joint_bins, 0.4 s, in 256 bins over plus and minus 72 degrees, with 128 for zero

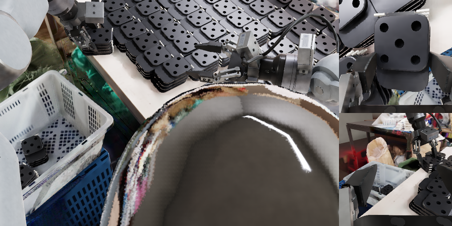R joints -148 -46 89 81 91 25 -41, 571 14 167, 21 97 -11, 98 -21 0, 78. L joints 143 73 -55 -28 -77 -10 58, 757 276 29, 28 -28 -92, -96 -12 -26, 62. Camera -43 29 827, 58 3 -81, 6 -100 0

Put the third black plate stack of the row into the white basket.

128 128 128 128 128 128 128 202 125 127 128 126 128 129 129 55
